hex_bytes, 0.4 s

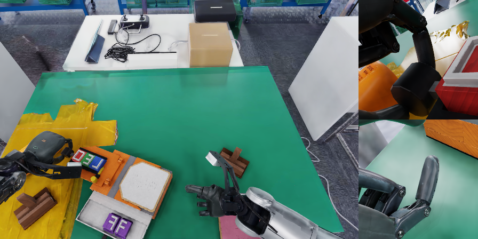R 34 660 207, -99 10 2, 11 98 15, 28, tips 75 130 61, 55 129 143, 33 95 74, 11 104 76, -11 113 68. L -402 677 344, 3 95 30, -56 27 -79, 28, tips 47 -126 88, 4 -134 148, -10 -96 73, -31 -98 75, -50 -97 68. Camera 734, 1 81 59, 100 -1 0

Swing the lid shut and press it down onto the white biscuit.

800800800800800800AE18008008008008008008008008008008008008008008008257CB7E48158027FCDAA800800800800800800800800800800800800800800800
